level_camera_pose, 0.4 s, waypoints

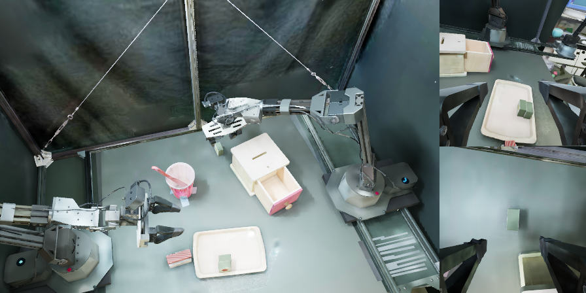R 11 992 747, -12 97 21, 91 2 41, 61. L -110 882 395, 96 24 12, 17 -21 -96, 61. Camera 1094, 0 81 59, 100 0 0
R503748437488597521591502541061 L473721349596524512517479404061

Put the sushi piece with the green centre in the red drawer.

R503756441495599516593499535061
